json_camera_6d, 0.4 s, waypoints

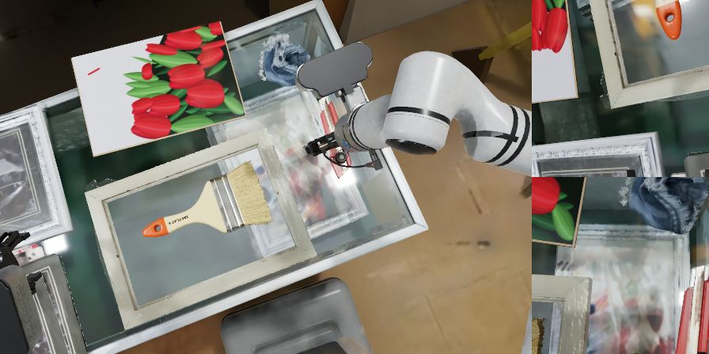R 105 -61 706, -12 1 99, 90 -41 12, 51. L -359 122 611, -7 -23 97, 13 96 24, 62. Camera 755, 0 -20 -98
{"right": {"position": [0.105, -0.061, 0.706], "rotation": [-0.412, -0.910, -0.039, 0.903, -0.414, 0.117], "gripper": 0.051}, "left": {"position": [-0.359, 0.122, 0.611], "rotation": [0.989, -0.142, 0.034, 0.129, 0.962, 0.240], "gripper": 0.062}}

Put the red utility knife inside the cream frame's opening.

{"right": {"position": [0.135, -0.077, 0.712], "rotation": [-0.252, -0.968, 0.006, 0.966, -0.251, 0.063], "gripper": 0.052}, "left": {"position": [-0.358, 0.122, 0.611], "rotation": [0.989, -0.142, 0.034, 0.130, 0.962, 0.240], "gripper": 0.062}}
